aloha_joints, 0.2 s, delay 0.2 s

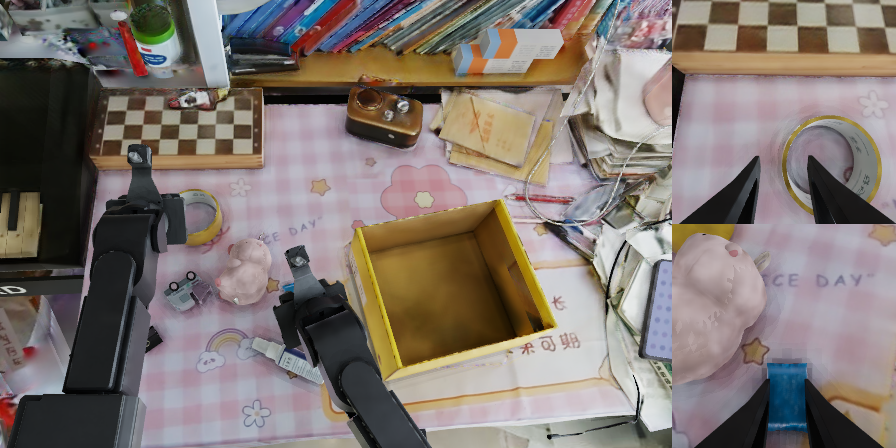R joints -28 0 33 -66 -15 -10 50, 550 -9 22, 60 23 -77, 34 -94 -2, 26. L joints 46 -2 -7 40 7 3 -47, 683 195 63, 63 0 -78, 0 -100 0, 36. Camera 319 10 772, 42 -10 -90, -7 -99 8
[0.803, -0.027, -0.122, 0.699, 0.116, 0.058, -0.815, 0.36, -0.486, -0.003, 0.572, -1.159, -0.265, -0.174, 0.877, 0.26]

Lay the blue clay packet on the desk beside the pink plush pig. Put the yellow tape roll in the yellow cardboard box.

[0.803, -0.027, -0.120, 0.698, 0.116, 0.059, -0.815, 0.36, -0.487, 0.000, 0.572, -1.159, -0.266, -0.174, 0.877, 0.60]
